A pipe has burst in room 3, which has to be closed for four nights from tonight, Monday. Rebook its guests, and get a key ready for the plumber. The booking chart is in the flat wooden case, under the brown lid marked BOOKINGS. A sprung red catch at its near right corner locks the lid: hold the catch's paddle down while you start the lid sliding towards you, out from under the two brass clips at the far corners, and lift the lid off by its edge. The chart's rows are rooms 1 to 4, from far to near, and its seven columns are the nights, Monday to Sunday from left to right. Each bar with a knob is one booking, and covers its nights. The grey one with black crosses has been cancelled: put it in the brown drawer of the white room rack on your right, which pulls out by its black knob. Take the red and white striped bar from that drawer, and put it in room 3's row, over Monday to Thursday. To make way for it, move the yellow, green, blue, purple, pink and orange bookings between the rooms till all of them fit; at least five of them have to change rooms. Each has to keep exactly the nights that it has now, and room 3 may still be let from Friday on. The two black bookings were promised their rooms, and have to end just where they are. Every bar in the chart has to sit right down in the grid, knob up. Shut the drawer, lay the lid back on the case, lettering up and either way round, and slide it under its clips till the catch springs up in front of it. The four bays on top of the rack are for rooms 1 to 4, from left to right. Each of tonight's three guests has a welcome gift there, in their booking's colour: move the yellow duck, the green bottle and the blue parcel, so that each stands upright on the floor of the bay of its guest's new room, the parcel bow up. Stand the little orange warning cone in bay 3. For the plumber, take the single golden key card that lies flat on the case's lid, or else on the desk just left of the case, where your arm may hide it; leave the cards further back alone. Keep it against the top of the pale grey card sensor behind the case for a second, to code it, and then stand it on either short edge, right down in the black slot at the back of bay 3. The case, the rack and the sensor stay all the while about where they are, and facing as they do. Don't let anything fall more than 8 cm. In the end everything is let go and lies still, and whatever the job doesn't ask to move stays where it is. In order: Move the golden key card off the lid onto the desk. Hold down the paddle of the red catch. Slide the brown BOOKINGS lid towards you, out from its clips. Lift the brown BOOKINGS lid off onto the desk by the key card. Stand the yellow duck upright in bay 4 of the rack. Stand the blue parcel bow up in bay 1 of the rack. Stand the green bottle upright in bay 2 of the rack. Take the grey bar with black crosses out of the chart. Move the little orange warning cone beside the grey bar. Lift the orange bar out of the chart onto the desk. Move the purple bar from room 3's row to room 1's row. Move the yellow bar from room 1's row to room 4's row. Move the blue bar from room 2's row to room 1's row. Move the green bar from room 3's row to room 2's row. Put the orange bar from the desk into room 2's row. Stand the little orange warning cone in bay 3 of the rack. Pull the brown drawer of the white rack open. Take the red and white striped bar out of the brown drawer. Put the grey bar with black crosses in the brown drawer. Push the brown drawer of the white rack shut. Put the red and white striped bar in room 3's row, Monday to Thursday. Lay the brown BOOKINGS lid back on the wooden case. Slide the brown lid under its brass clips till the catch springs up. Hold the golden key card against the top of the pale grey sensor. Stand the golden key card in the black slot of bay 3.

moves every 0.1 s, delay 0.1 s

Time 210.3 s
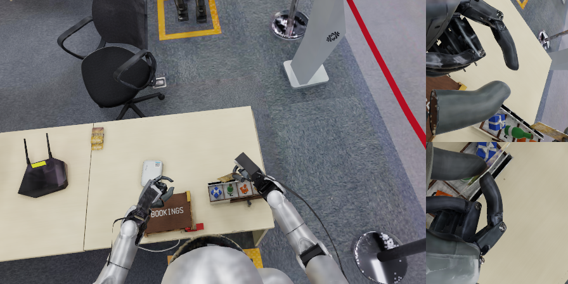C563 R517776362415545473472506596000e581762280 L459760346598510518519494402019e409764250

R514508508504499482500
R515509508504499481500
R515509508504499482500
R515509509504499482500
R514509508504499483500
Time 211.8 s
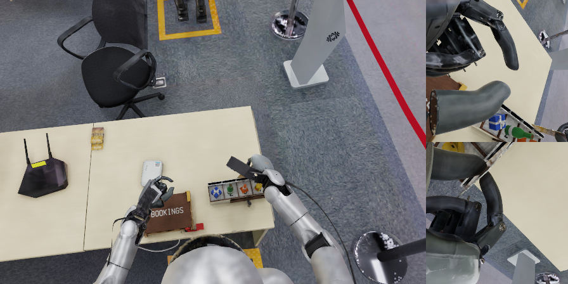C563 R531787369461590479474511596000e585757288 L459761346598510518519494402020e409764250

R500501500
Re495503497
Re495503497
R496503497
R498502498
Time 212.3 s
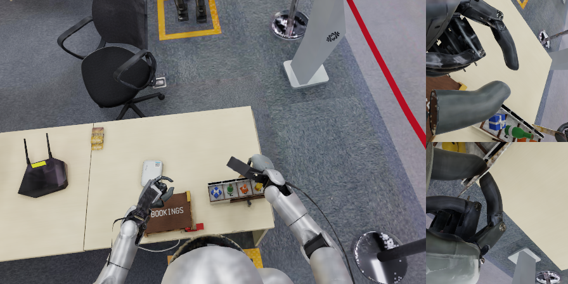C563 R532787370462590480474511596000e584757287 L459761346598510518519494402020e409764250

hold
hold
hold
hold
hold
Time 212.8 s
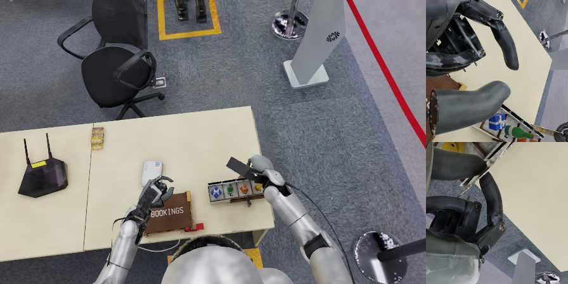C563 R532787369462590479474511596000e584757287 L459761346598510518519494402020e409764250

R499502500501498500500
R499504500501497500500
R501507500
R502506501
R501507501e492504496
R501507501e490505495
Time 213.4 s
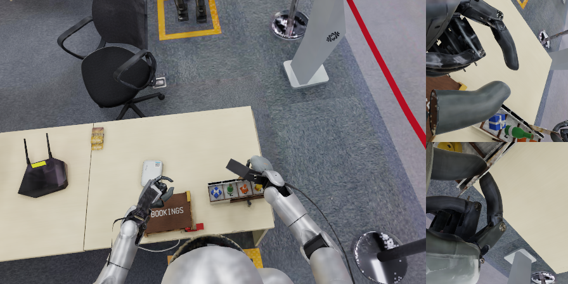C563 R532789370462590480471509595000e583757287 L459761346598510518519494402020e409764250

R499507497499499499500
R503504499
R501503500501500494500
R498504500501501490500
R495502500501501489500e484503498
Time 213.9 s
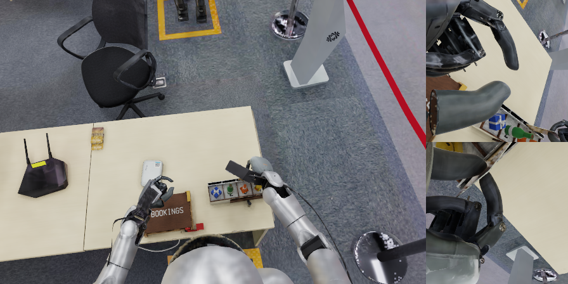C563 R532792369468593480471511595000e581758286 L459761346598510518519494402020e409764250

R494502499501500489500e482503497
R492505497500500494500
R494506498500499497500
R497506499501500497500
R498504500501500497500e486504495
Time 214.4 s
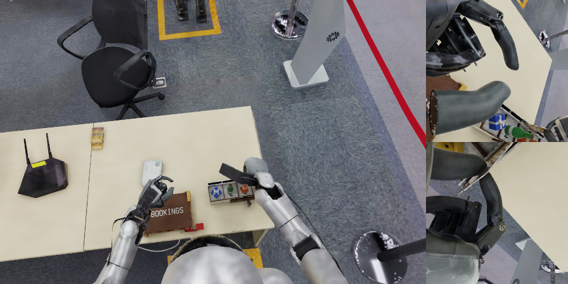C563 R529794369481596482473513595000e575759286 L459761346598510518519494402020e409764250

R497505500500500497500e483504493
R493507497499500498500
R495506496
R499504497
R501503498
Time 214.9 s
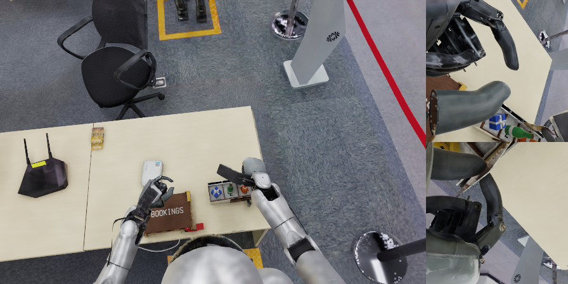C563 R528795369484597483473513596000e571760284 L459761346598510518519494402020e409764250

R501503498
R501503499
R501503499
R501503499
R501503499
R501503499
R502503499
R502503499
R502503499
R502503499
R502503499500500499522
R502503499500500499522
R501501500500500500514
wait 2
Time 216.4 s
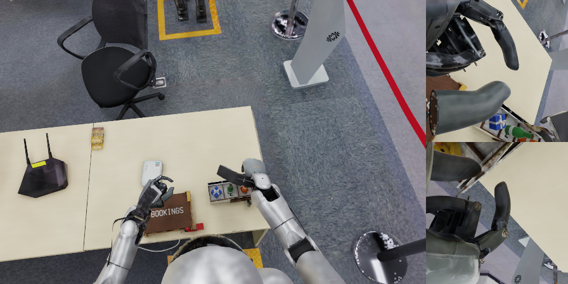C563 R529796369485597482474514596019e571760284 L459761346598510518519494402020e409764250

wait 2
R500495499
R500491497
R500479498
R500471500e489502495
R505470491502497504500e495508485
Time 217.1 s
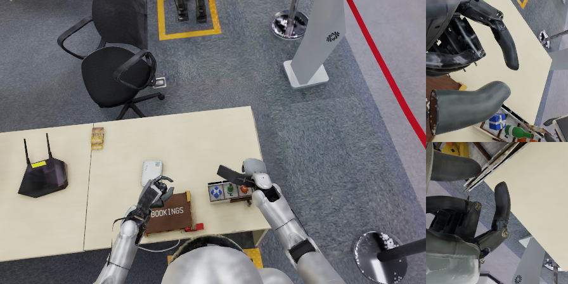C563 R530791368486597482474514596019e572761282 L459761346598510518519494402020e409764250

R502475476502492508500
R510483472503492507500
R514489475503493506500
R512493479502494505500e507509477
R508496489501497502500e496506485
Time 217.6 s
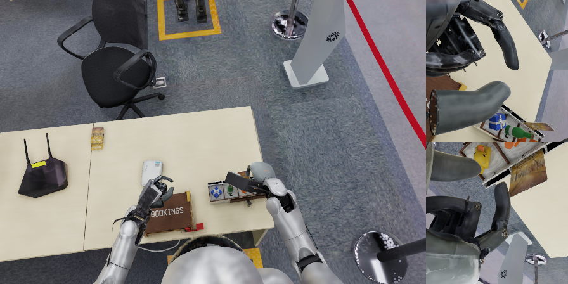C563 R534780358477596484462506592019e576765273 L459761346598510518519494402020e409764250

R500496489501497503500
R502493489502497504500
R505494490501497503500
R504495492501497502500
R504495494501498502500
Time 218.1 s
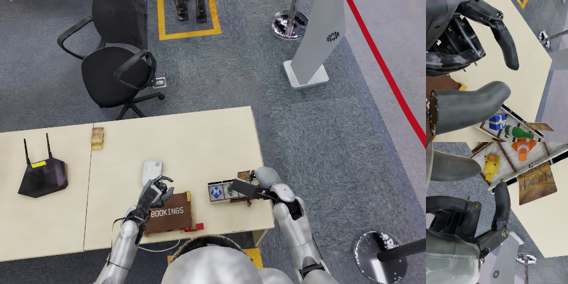C563 R535779352472595483456503590019e578767267 L459761346598510518519494402020e409764250

R503496495e499502494
R502496496501499501500e498502495
R500495496502498502500
R502496496
R503496496501499501500
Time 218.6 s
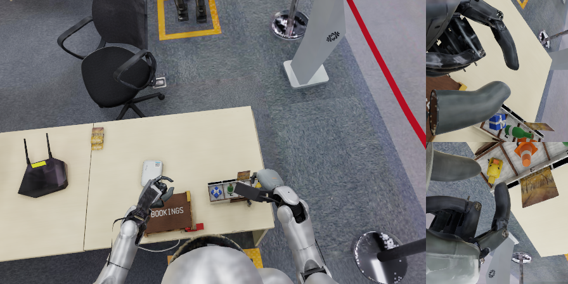C563 R537778349471594483454501589019e579768265 L459761346598510518519494402020e409764250

R501496498
R500497500
R500497501
R500497501
R500497501
R500498501
hold
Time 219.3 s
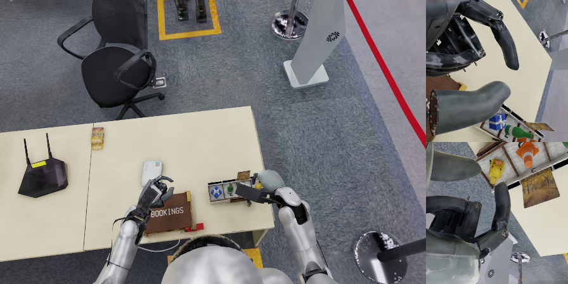C563 R537777349470594483453501588019e580768264 L459761346598510518519494402020e409764250

hold
hold
hold
hold
hold
